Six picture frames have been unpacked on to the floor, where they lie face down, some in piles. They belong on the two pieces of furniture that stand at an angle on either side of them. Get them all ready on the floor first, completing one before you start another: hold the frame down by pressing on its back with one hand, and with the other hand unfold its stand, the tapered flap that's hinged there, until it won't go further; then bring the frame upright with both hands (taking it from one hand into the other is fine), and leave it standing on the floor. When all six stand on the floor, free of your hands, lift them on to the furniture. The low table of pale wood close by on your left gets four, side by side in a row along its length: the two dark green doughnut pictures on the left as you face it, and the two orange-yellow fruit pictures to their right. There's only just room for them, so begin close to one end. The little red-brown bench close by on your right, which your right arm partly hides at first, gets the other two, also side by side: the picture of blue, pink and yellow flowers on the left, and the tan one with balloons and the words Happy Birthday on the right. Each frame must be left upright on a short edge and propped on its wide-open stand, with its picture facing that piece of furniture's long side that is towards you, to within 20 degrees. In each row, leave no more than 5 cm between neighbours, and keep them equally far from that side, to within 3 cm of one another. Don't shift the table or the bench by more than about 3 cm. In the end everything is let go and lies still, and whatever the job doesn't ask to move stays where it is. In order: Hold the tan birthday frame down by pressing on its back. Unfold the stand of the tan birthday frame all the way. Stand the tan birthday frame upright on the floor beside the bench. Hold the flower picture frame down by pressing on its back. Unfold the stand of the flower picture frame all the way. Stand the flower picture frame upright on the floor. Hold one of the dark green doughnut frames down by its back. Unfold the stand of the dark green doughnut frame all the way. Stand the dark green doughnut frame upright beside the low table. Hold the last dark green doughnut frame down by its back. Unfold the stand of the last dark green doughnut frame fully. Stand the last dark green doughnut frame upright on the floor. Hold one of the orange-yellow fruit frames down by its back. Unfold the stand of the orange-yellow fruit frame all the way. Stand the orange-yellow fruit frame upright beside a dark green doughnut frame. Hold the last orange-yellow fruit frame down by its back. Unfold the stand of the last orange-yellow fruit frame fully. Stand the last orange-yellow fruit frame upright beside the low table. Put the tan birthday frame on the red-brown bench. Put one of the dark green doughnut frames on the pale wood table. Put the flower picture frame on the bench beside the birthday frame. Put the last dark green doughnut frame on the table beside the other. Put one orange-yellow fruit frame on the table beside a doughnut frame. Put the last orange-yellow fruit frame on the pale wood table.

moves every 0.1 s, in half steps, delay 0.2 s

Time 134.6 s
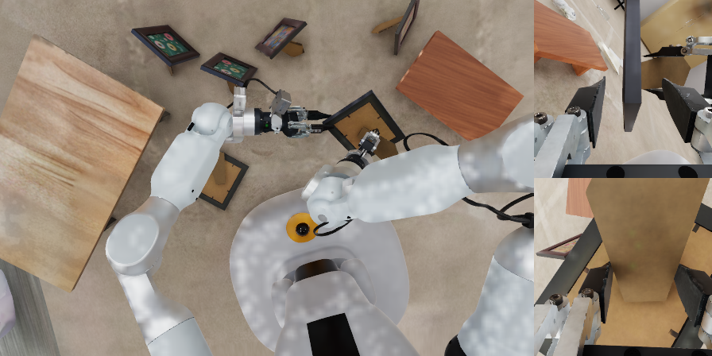C602 R563715231547581536468553422046e583593239 L537713240600510499508419442045e432646179

L511500499
L504498499
hold
hold
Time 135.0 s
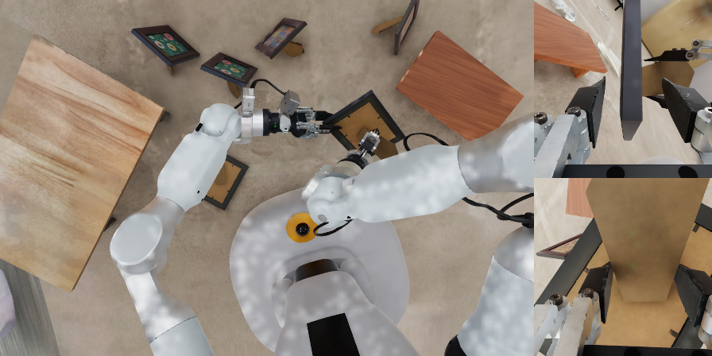C602 R563715231547581536468553422046e583593239 L541713240600510500508419442045e433648179

hold
L500502500499502502460
L500502500499502502460
L500500500500500500464
L501500498500500500483
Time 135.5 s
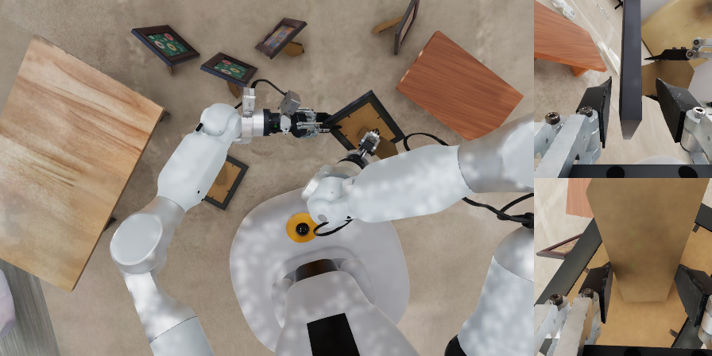C602 R563715231547581536468553422046e583593239 L541713240599510499508418443026e433648179

L501500498500500500487
L500500500500500500487
L500500500500500500487
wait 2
R498498499
R496496499
R494494498e457464497
R494494498e445452493
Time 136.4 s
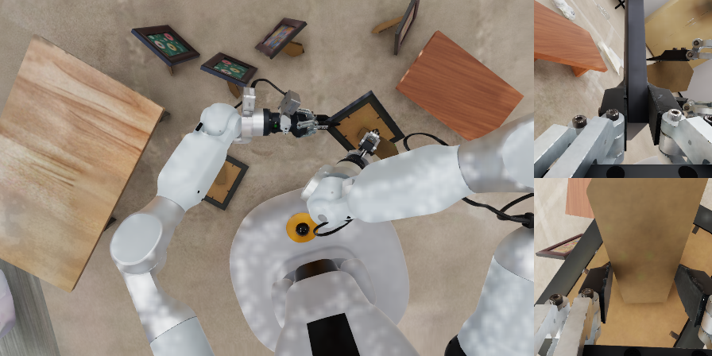C602 R563715231547581536468553421046e582593239 L541713240599510499508419442013e433648179

R494492505
R494496505
R496498501
R496500501 L500504500
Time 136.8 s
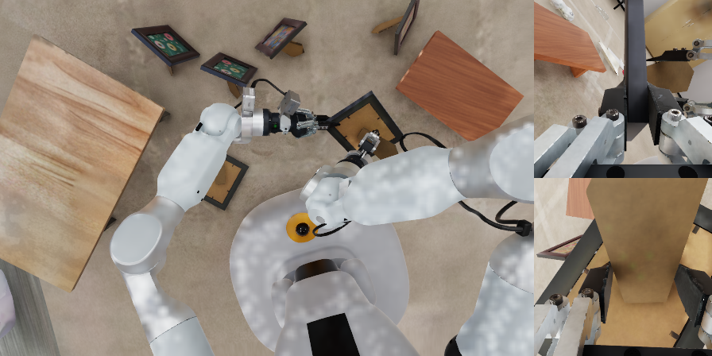C602 R563715231547581535468553422046e576588238 L541712240600510499507419442013e433648179

R496500501 L500504500
R496500501
L502504501
L502504501
L502504501
L502504501
L502504501
L502504501
L502504501
R498500499500498500532 L502504501
R498500499500498500532 L502504501
R498500499500500500528
R505502497498502499512 L501492498
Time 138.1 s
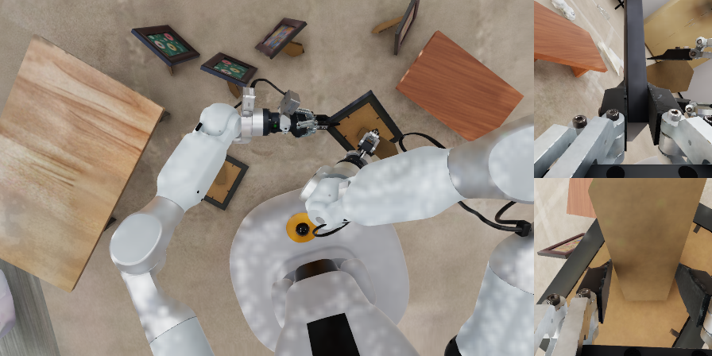C602 R562714231547581536469554422057e576587238 L541713240599511499509419442013e433648179

R505502497 L501492498
R504500499 L500494500
L500496500
hold
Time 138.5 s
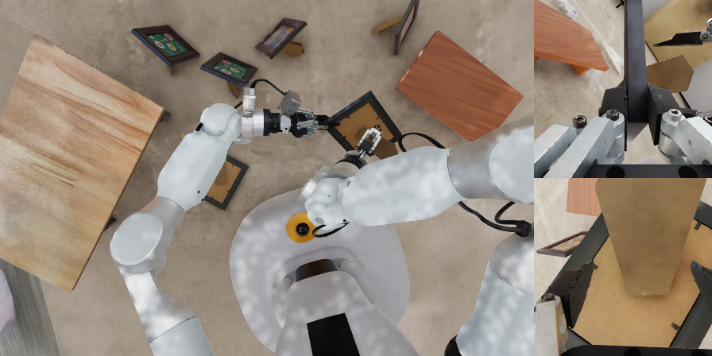C602 R562714231547581536468553421077e575586238 L541714240599511499508419442013e433648179

hold
R501500498
R483472486e454454487
R466444475e438428478
R461428484504494499500 L484504505509502505490
R467430483 L470508509516502509490
R492454491 L443522515529502522490
R511472504e505456485 L425532518539504529490
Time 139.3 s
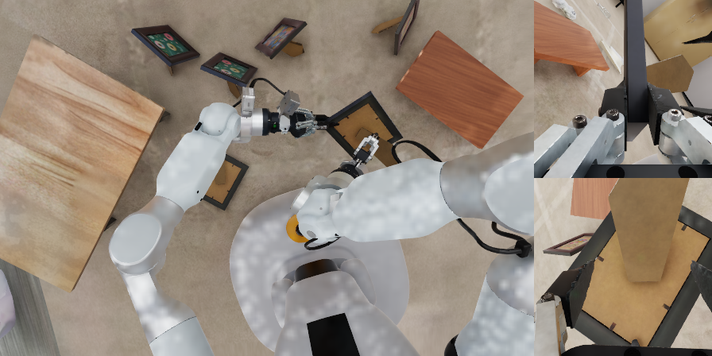C602 R557704226548581535468553421077e568576235 L539713240599512499509421439013e432647179

R529484509e511460485 L414534519542504532490
R531484514 L415536517544502535490e449464475
R534486513 L417542511543502537490e449468469
R532486510 L420538513544502535490
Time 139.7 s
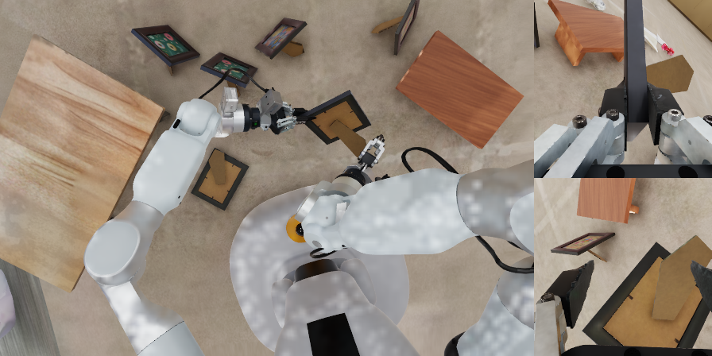C602 R560699226547581536469553421077e569568232 L523719244595532503521445419013e424639178

R532486510e523472488 L424542509544504535490
R531488510e519470485 L422550507542504534490
R528488511 L424558503542502534490
R525490508 L424562503544502535490e470496463
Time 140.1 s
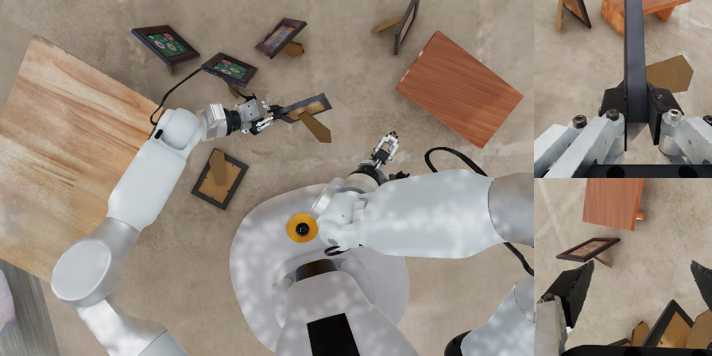C602 R566697228547581536469553421077e575564231 L506728247583553516530481406013e415632172

R518492504 L429566499542504532490e478508464
R512494502e503484490 L435568500541502530490
R506498500e492486491 L456566501527502521490
R501498503 L471562497516500516490
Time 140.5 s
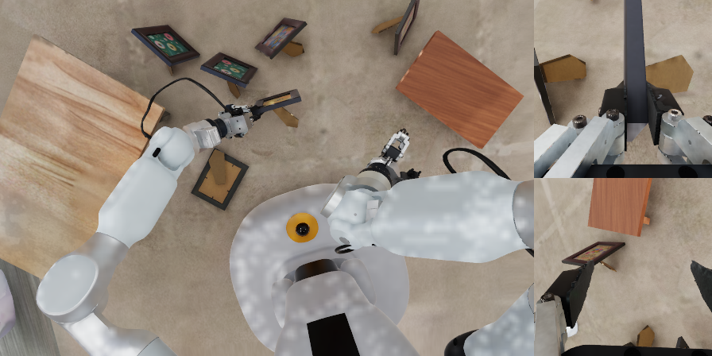C602 R570695230547581536469553421077e579561229 L491740249569564534528520406013e410631166

L487546502508500509490
L494534500
L494522498
L493518496
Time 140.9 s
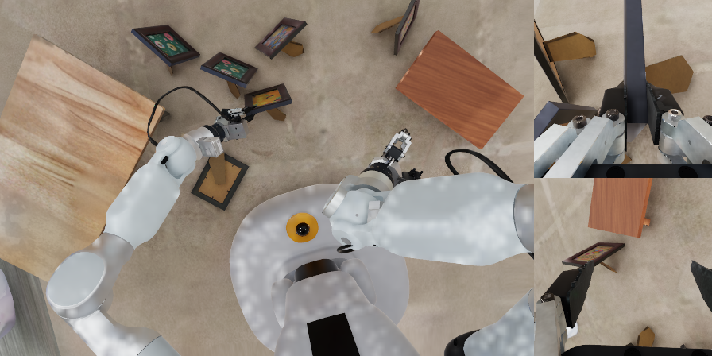C602 R571695230547580536469553421077e578560229 L486750249564566540525531408013e411635165

L493512496
L494510498e499510491
L496506499e499510491
L496504501
